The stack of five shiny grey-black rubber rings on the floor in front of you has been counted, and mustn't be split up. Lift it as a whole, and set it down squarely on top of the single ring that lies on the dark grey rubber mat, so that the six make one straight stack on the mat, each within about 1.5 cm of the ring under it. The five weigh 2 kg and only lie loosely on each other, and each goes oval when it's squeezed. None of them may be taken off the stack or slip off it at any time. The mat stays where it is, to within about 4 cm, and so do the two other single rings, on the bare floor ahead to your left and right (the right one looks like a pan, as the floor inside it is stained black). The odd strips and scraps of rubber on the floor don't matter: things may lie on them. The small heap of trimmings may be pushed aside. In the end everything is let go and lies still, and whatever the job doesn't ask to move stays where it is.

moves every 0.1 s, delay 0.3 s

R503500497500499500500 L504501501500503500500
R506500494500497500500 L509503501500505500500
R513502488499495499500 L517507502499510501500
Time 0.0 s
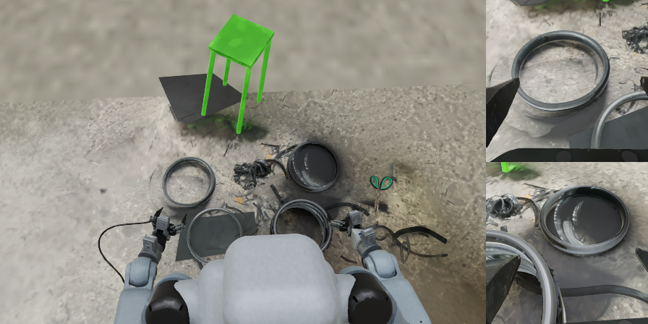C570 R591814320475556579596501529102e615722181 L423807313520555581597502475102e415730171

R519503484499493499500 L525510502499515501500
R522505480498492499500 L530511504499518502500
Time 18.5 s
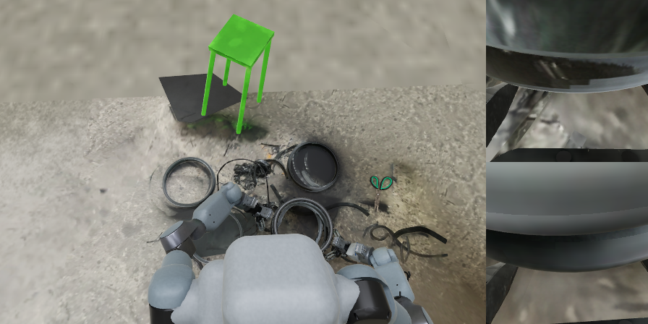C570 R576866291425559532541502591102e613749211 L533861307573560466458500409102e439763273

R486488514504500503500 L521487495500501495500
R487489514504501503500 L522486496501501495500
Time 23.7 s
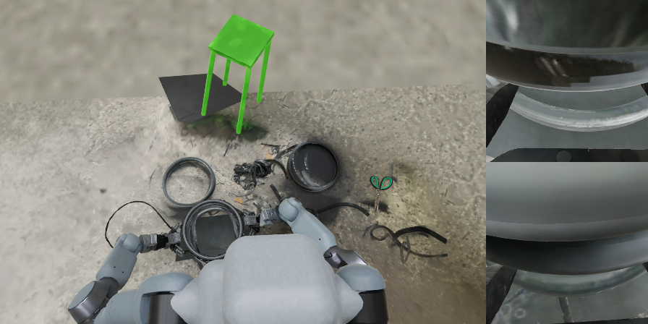C570 R479860302421558482479502598102e584769248 L436855290579559516519500402102e387740225

R478484498500500505500 L518490506503502495500
R479484498500500505500 L519490506502502495500
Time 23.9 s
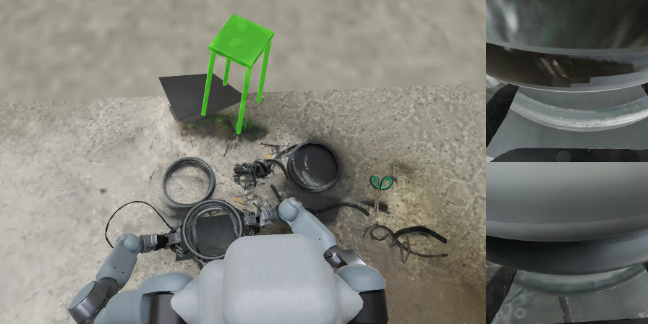C570 R479860302421558482479502598102e584769248 L436855290579559516519500402102e387740225

R479483498500500505500 L519491506503501496500
R478483498501499506500 L519492506503501496500
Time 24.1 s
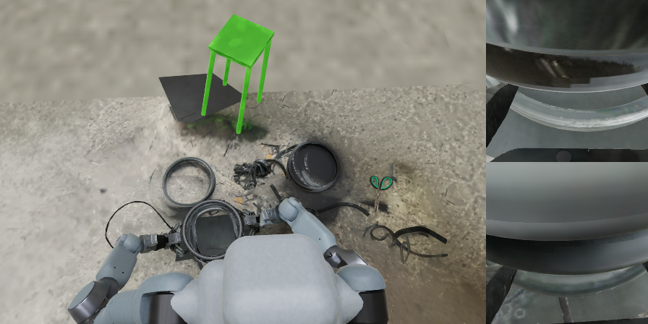C570 R479860302421558482479502598102e584769248 L436855290579559516519501402102e387740225

R478483498501499506500 L519491506502501496500
R479483498501499506500 L519491506502501496500
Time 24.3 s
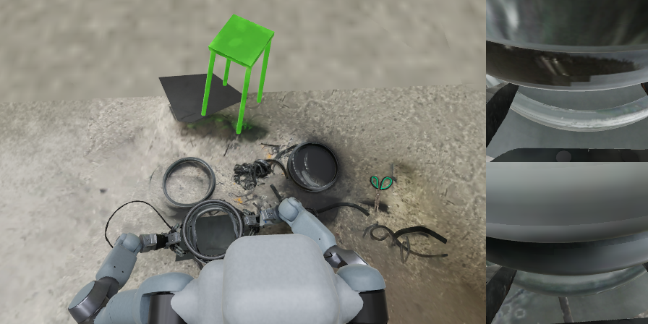C570 R479860302421558482479502598102e584769248 L436855290580559515519500402102e387740225

R479483498501500505500 L519491506503501496500
R479483498501500505500 L519490506503501495500
